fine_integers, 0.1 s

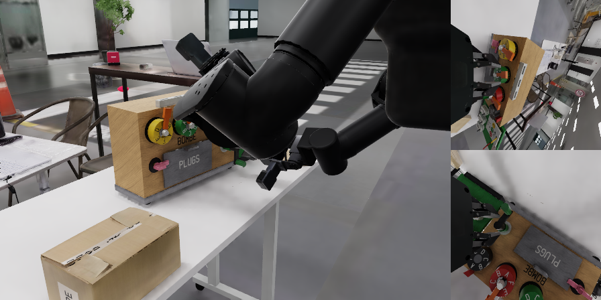R 486 -170 103, 98 -11 -17, 20 57 80, 35. L 499 53 288, 81 -31 -51, -9 -91 41, 34. Camera -128 780 500, 55 -76 -33, -81 -58 0
48577,-16958,10317,8986,15350,6053,3514,49886,5325,28816,24118,1603,12583,3425

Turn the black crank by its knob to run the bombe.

48319,-16917,10058,10395,14709,7159,3610,49882,5316,28811,24102,1623,12607,3472
